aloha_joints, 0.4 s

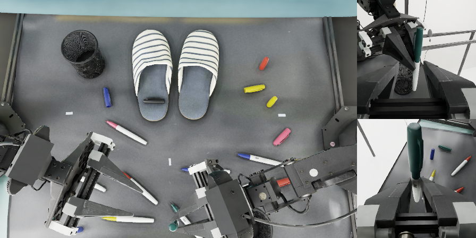R joints 22 -7 30 -3 5 3, -177 -18 236, -32 82 -47, 93 37 0, 10. L joints -20 -17 48 -2 -28 -2, -144 55 287, -33 -94 -6, -95 32 5, 31. Camera -159 -21 784, 28 1 -96, 2 -100 -1
[-0.345, -0.289, 0.832, -0.028, -0.482, -0.029, 0.48, 0.386, -0.129, 0.526, -0.047, 0.086, 0.049, 0.16]

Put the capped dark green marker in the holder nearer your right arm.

[-0.349, -0.229, 0.851, -0.009, -0.620, 0.001, 0.49, 0.356, -0.088, 0.538, -0.059, 0.007, 0.061, 0.00]
